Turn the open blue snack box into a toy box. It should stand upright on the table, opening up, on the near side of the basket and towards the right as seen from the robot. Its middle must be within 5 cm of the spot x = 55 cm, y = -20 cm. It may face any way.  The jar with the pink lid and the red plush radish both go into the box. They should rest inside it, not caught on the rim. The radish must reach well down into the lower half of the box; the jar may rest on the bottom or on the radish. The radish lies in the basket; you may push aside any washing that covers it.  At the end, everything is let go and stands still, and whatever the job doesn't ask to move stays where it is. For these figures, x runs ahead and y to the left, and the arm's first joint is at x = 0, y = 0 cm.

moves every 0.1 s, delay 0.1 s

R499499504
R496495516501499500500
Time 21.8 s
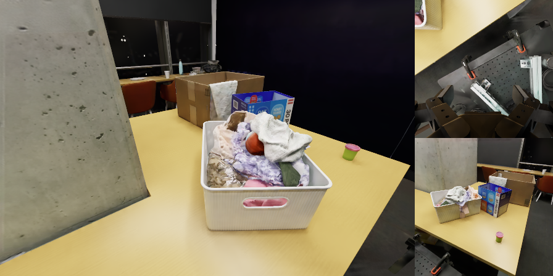C528 R613517289500600500600500504085

R491489534503499501500
R486484553504498502500
R483482571506498502500
R480483587507497502500
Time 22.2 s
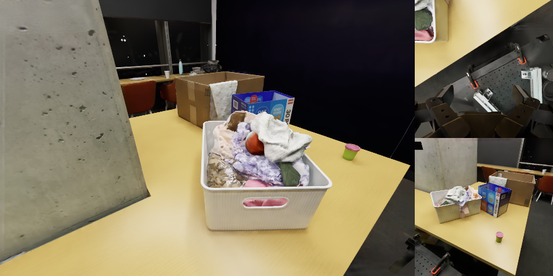C528 R608511306498600505600502506085

R479486601508497502500
R478490612508497502500
R478497621509497502500
R479505627509496502500
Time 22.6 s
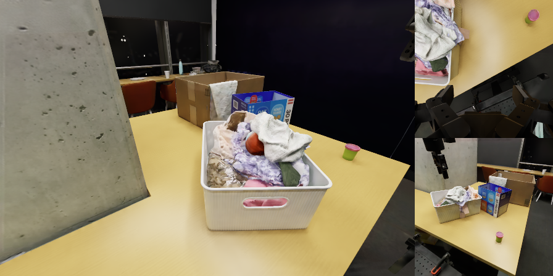C528 R600506346495598517599503510085

R482515629510496501500
R485524628510496501500
R489533624510497501500
R492540617509496501500
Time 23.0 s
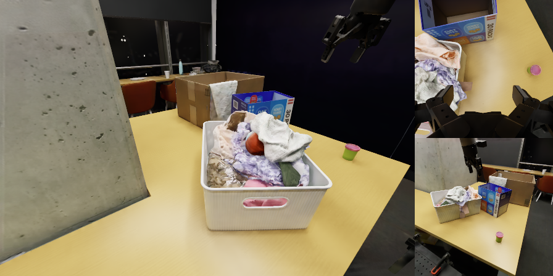C528 R593513393492595530599504516085

R496546608509497500500
R498549596509497500500
R501550583508498500500
R503547568506498499500
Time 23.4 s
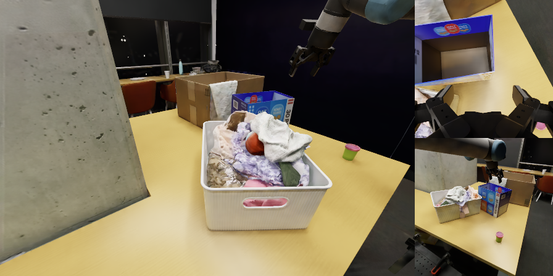C528 R591529429490591541598502520085

R504541554505498499500
R504532539504498499500
R503522524
R503512510
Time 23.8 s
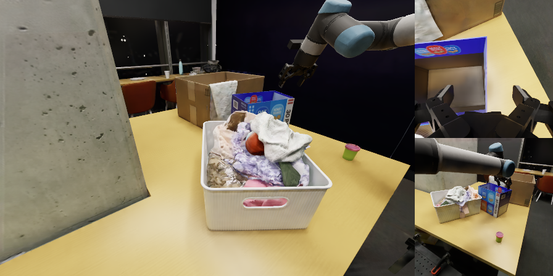C528 R591540445489588546597500523085

R502506503
R502504500
R502503500
R502504500
R502504500
R502503500
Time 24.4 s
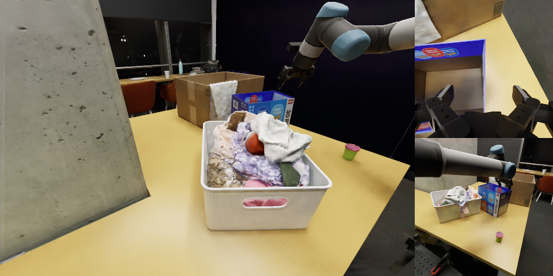C528 R592541446490588546597500522085

R501503499
R501502499
hold
hold
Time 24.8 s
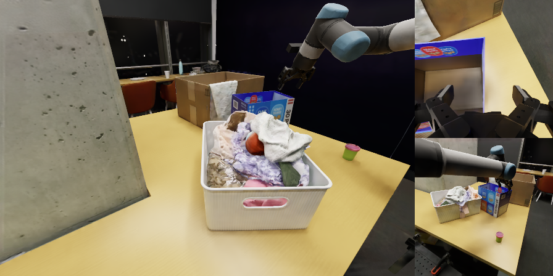C528 R592541446490589545597500522085

hold
R499504503500500500460
R499508505500500500460
R499512507500500500460
